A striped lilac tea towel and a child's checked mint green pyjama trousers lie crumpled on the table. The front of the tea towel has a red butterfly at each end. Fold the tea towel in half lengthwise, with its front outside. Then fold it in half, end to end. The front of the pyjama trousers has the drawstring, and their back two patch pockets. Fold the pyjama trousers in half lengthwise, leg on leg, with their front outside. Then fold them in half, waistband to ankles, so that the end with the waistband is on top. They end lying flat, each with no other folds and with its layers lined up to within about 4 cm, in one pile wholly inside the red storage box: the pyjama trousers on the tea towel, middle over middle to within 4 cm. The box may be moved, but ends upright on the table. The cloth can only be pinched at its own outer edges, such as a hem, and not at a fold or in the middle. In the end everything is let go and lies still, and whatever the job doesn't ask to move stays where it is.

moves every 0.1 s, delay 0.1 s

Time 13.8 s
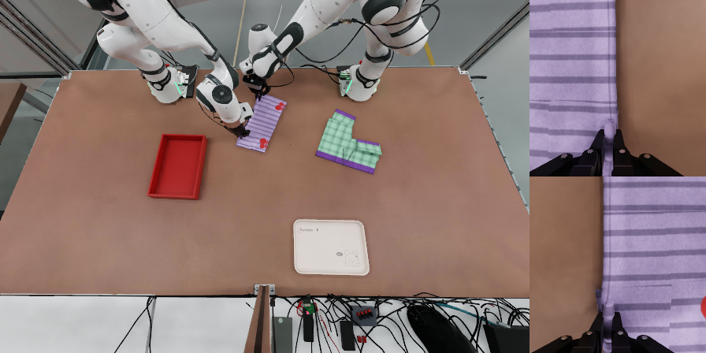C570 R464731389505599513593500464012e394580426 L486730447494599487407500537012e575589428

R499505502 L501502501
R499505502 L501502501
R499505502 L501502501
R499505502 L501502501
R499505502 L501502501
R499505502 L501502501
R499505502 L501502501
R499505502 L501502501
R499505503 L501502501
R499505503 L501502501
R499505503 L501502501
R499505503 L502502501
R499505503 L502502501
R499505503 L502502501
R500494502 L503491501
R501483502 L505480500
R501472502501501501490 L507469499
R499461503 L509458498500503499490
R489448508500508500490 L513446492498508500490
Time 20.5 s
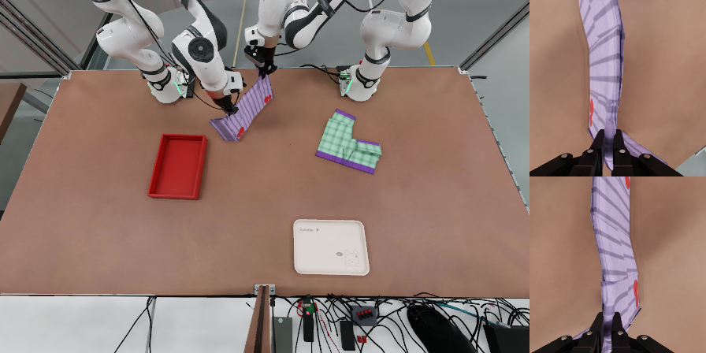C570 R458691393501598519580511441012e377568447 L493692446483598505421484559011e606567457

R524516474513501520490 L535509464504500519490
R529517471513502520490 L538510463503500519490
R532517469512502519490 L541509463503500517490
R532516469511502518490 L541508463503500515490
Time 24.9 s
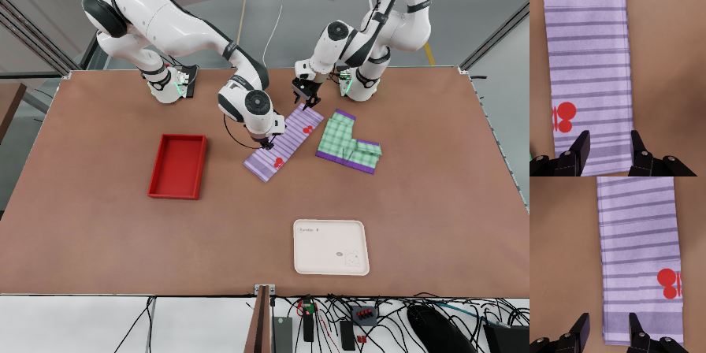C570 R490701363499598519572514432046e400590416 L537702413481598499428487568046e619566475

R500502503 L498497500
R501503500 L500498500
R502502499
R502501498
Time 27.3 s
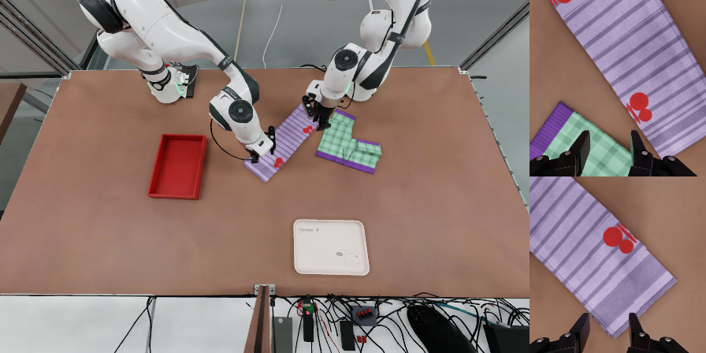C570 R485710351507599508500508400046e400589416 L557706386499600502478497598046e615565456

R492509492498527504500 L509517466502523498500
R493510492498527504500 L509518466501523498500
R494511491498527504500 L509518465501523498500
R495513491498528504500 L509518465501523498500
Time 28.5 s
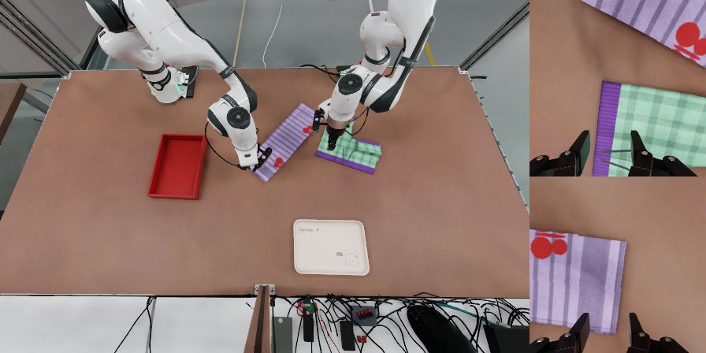C570 R479716344502600501442502419046e403591417 L570711365511599497525501597046e614567440

R503505495499509502500 L496515486501510502500
R502505495499509502500 L495515486501509502500
R502505495499508502500 L495515486502509502500
R503505497499506502500 L493515488502507503500
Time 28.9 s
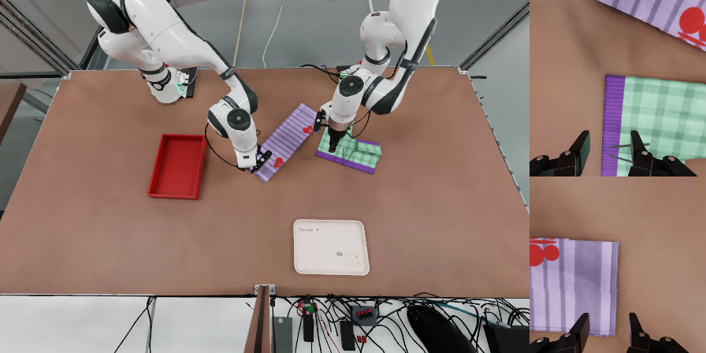C570 R479717343501600501436502423046e404592417 L572711362512599495531501595046e614568439

R504504498499504502500 L492514490502506503500
R504503499499503502500 L491514493502505503500
R504502499499502502500 L491513494502504503500
R503502499 L491513494502504503500
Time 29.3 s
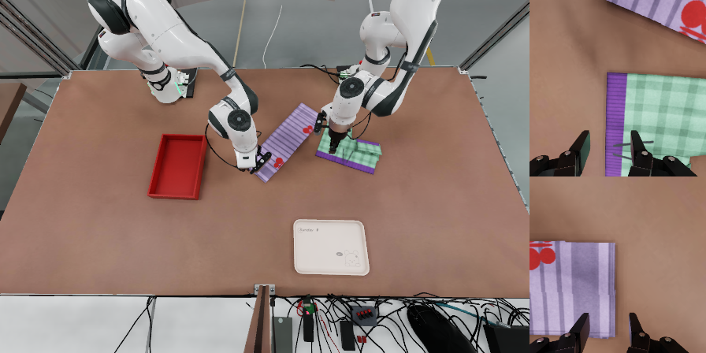C570 R479717343501600501435501424046e405593417 L572712361512599495532501595046e614568438

R503502499 L490512494502504503500
R502502499 L492512495502503503500
R501502500 L494510497502502502500
L496507500
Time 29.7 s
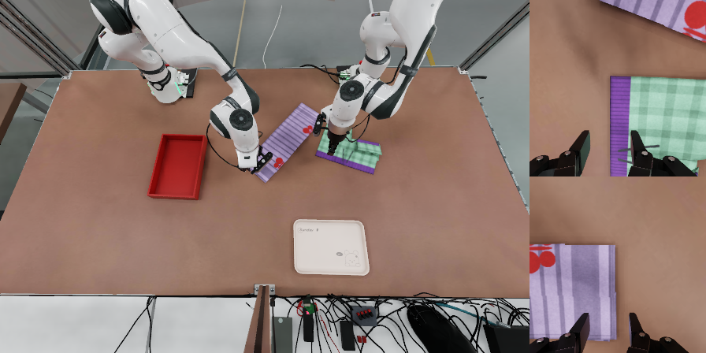C570 R480718343500600500434500425046e406593417 L571714360510599496535500594046e614569435

L497502501
R498499499 L498498502
R498499499 L499496502
L501496502
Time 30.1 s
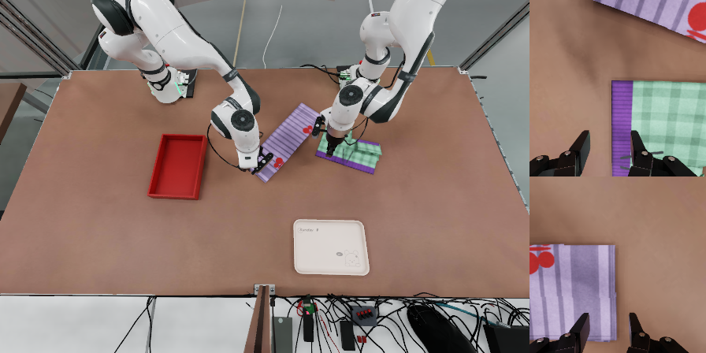C570 R480718342500600500433500426046e406594417 L569716359509600497535500593046e614570432

L502496502
L503496502
L503496502
L502496502
L502497502
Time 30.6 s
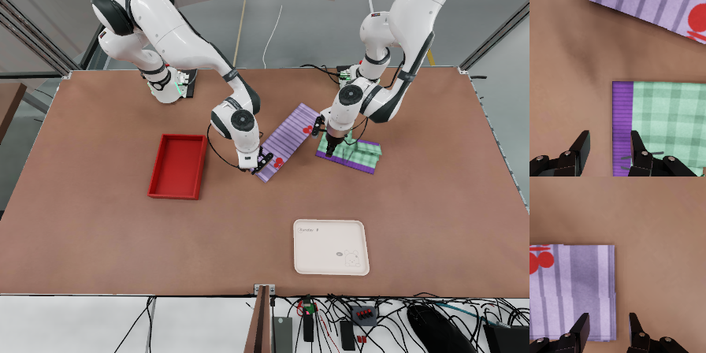C570 R480718342500600500433500426046e406594417 L569715359509600496535500594046e614570433

L502498503
L502499504
L502500504
L502500503
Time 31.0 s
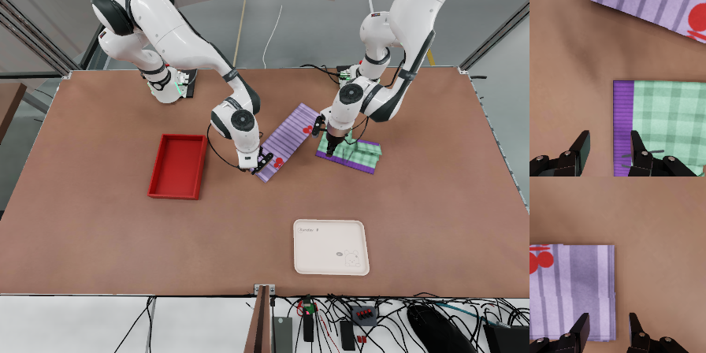C570 R480718342499600500434500425046e406594417 L570715359509599496536500593046e614569433

L501500502
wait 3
R499513506
R498524509
R499525509
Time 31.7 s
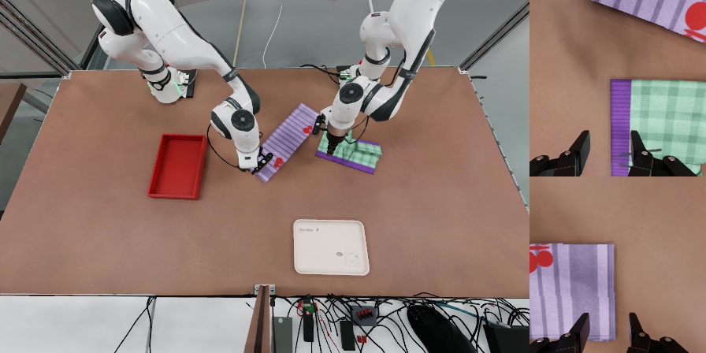C570 R479719343499600501434500425046e406594417 L570715360510599496535500594046e614569434

R501528506
R503527502
R503525500
R503522499
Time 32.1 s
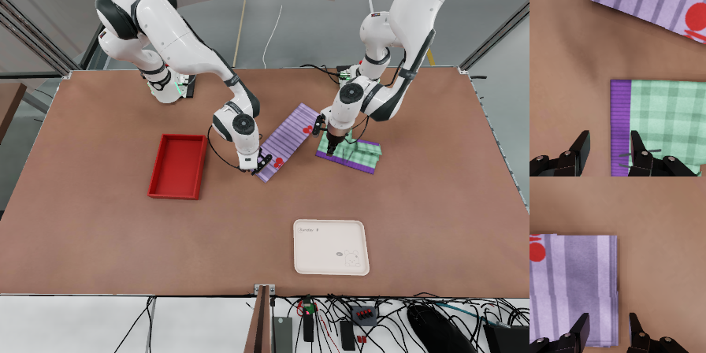C570 R479727345498600501434500425046e408596415 L570715360510599497535500594046e614569434

R503515499
R504512498
R504510498
R505510498
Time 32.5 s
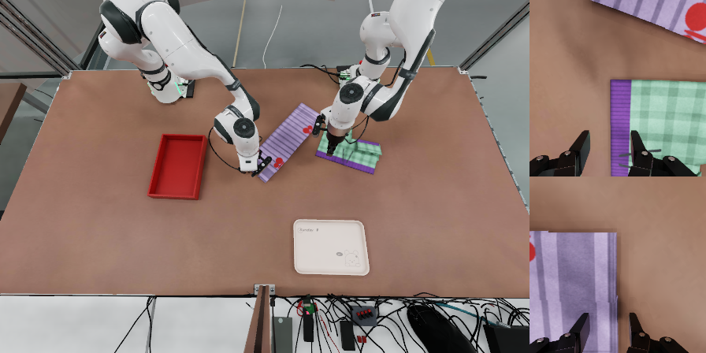C570 R478731345498600501434500425046e409598414 L570715360510599497535500594046e614569434

R505512498
R505510498
R504510497
R505510497
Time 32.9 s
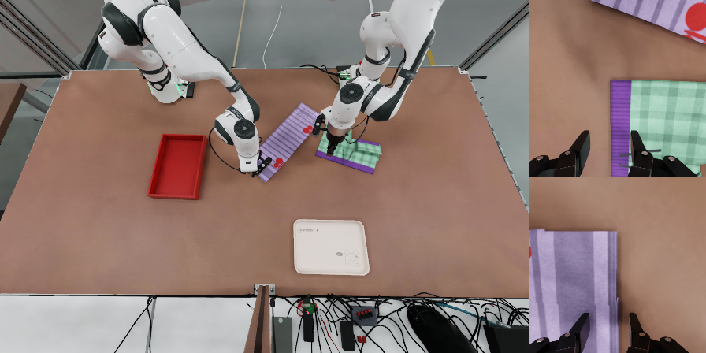C570 R478733345498600501434500425046e409599414 L570715360510599497535500594046e614569434

R505508497
R505508497
R504508497499500498460
R504508497499500498460
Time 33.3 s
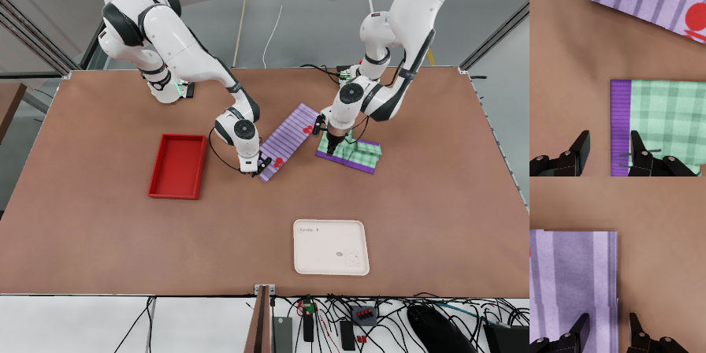C570 R479733345499600501434500425045e409599414 L570715360510599497535500594046e614569434

R503508498499500499460
R498510498499501499470
R498510501500501500487
R499509501500501500488
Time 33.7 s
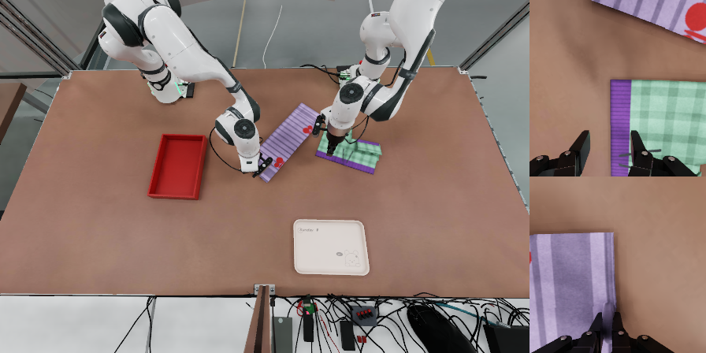C570 R480733345500600500434500425012e409599414 L570715360510599497535500594046e614569434

R499509501500500500488
R499509501
R498509501
R498509501
R499509501
R499509501
R499509501
R499509501
R499509501
R499509501
R499509501
R499509501
R499509501
R499509501
R498509501
R499509501
R499509501
R499509501
R499495502
R500481503
R503461506
R506441510499498499490
R508421515499497499490
R504431515
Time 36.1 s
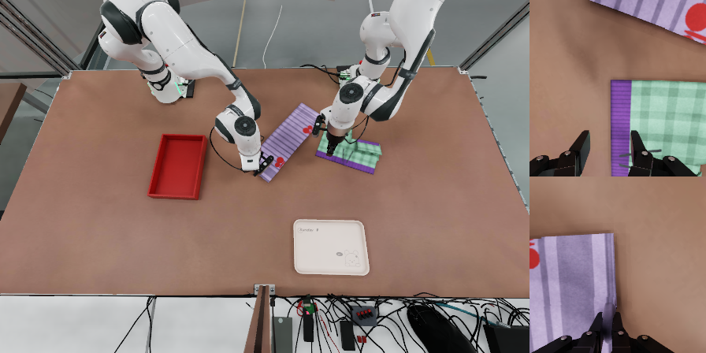C570 R483722345502600499435500424012e407595416 L570715360510599497535500594046e614569434

R503427519499497500490
R501426521498497501490
R502421524498496501490
R501414524498496500490
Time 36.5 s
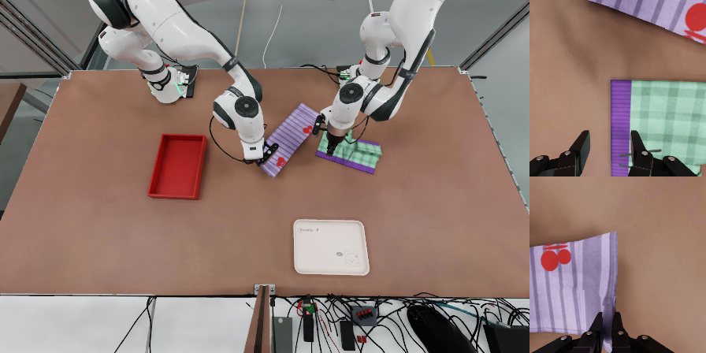C570 R487706347502600497437499422012e403588421 L570715360510599497535500594046e614569434

R499411523498496500490
R495410519498496500490
R492411515497495500490
R489412511496494499490
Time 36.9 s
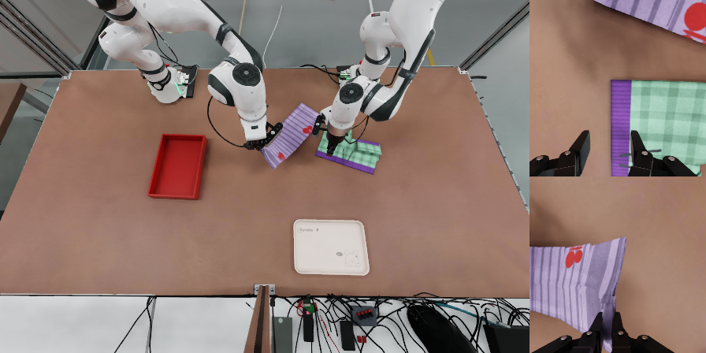C570 R488682351503600494440497420012e397581428 L570715360510599497535500594046e614569434

R487413509496492499490
R482414506496491499490
R479414504496490499490
R475414501496490499490
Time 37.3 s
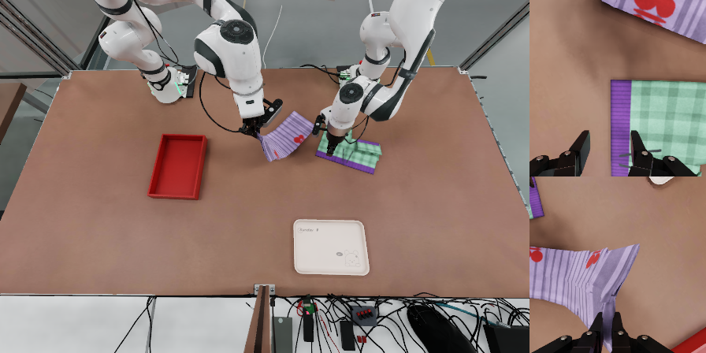C570 R486659351506599489445494417012e391575434 L570715360510599497535500594046e614569434

R472415499496489500490
R471415498496489500490
R472415498495489499490
R473417497495489499490
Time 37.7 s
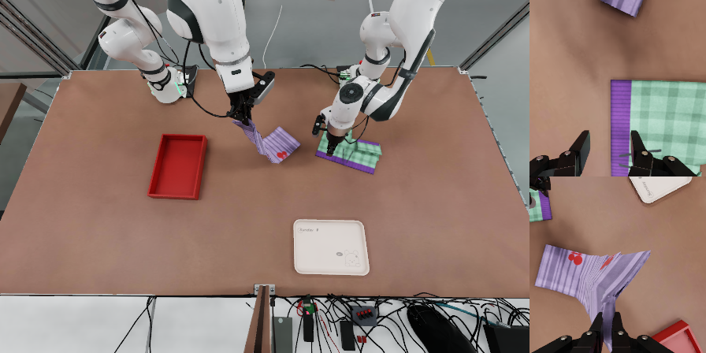C570 R479633348508598484453490412012e384571438 L570715360510599497535500594046e614569434

R472420497495489499490
R472427495496489499490
R471432492496489499490
R471442488496490500490
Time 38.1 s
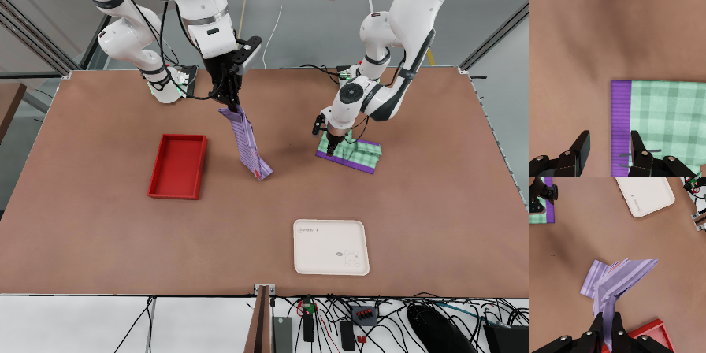C570 R473616344511597480459486410012e381570440 L570715360510599497535500594046e614569434

R470448485496490501490
R470458482497490502490
R470464479497490503490
R471473474497491503490
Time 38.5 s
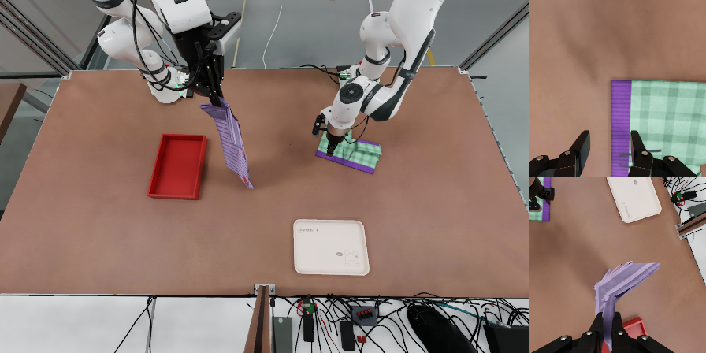C570 R465604337511596476466481408012e380570439 L570715360510599497535500594046e614569434

R472479469496491503490
R473484466496491503490
R473486465497490503490
R474485464496490503490
